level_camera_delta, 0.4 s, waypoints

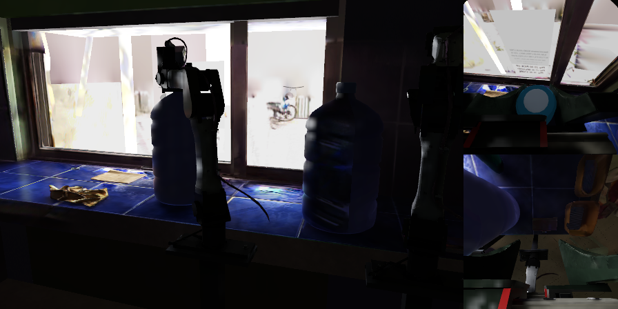R 556 148 1005, 16 87 46, 95 -1 -30, 87. L -177 50 1407, 22 -1 97, 97 -2 -22, 54. Camera 475, 0 22 98, 100 0 0

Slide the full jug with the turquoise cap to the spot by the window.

R500500500500500500500 L484516534501462501459
